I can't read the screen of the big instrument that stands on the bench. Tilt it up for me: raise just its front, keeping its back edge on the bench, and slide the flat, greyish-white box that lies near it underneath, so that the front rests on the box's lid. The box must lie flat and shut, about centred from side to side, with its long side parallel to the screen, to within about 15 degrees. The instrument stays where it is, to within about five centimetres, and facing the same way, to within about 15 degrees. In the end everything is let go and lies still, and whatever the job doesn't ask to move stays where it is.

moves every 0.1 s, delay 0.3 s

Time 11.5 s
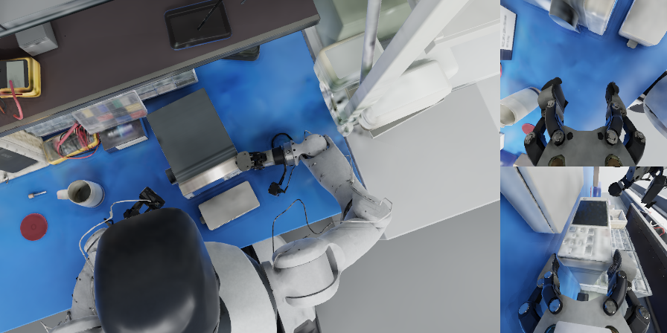C581 R486835306403514479486401498093e572779260 L427822267521591537575510434075e379789177

R499496503 L533508495495510504500
R499497503 L520505498497507503500
R499496502499501500490 L520505499498506503494e489488541
R499494502e504493505 L530507496496506503494e492485553
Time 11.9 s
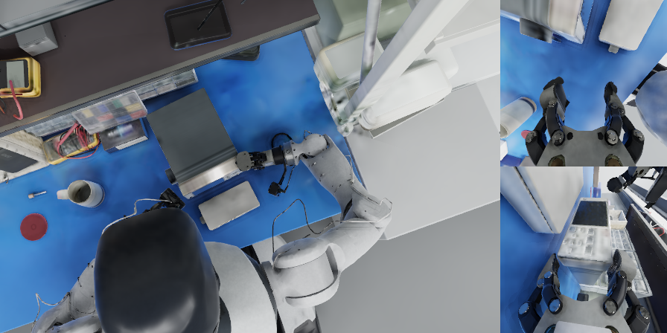C581 R486835306403514479486401498093e573779260 L438825264521593529568507427069e370785192

R499494502e504492506 L532507497497508504500
R499494502499500500490 L532507497497508503500
R498492502498500499490 L534508495496507503500e514489549
R498492502 L529507496497506503500e514489543
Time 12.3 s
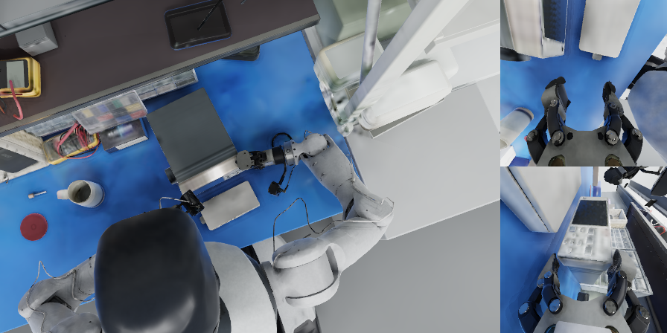C581 R486834306403515479485401499093e574778261 L447827263520595524563506422064e368782209

R498492502498500499490 L528506498498506503500
R498491503497500499490 L532508496497506502500
R499492502 L526506497498505501500
R499492502498500499490 L526506497498503502500e521492526
